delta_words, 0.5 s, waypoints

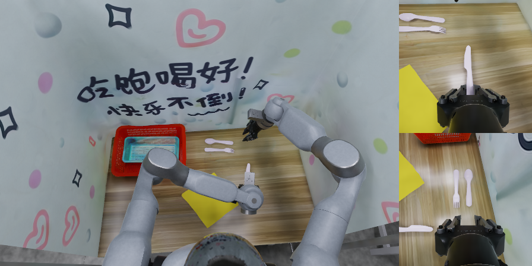R 216 1149 578, -31 95 8, 10 -5 99, 34. L 231 1217 349, 18 90 41, 98 -14 -12, 17. Camera 1257, 0 89 46, 100 0 0

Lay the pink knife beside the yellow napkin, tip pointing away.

R right 0 tipaway 0 open 1 L right 18 down 18 away 1 tipaway 0 close 17
